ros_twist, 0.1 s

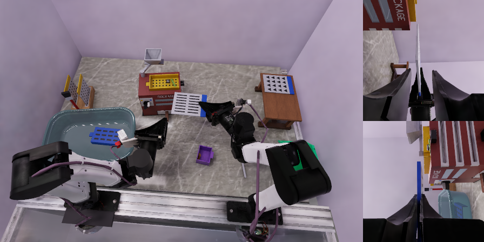R 357 -91 183, 81 58 -3, -3 -1 -100, 4. L 257 53 192, 100 -2 0, 0 1 100, 26. Camera -104 -37 849, 49 3 -87, 7 -100 1

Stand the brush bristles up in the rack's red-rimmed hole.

right_twist: {linear: {x: 0.026, y: -0.123, z: -0.028}, angular: {x: 0.00, y: 0.01, z: 0.18}}
right_gripper: {position: 0.000}
left_twist: {linear: {x: 0.000, y: 0.000, z: 0.000}, angular: {x: 0.00, y: 0.00, z: 0.00}}
left_gripper: {position: 0.026}
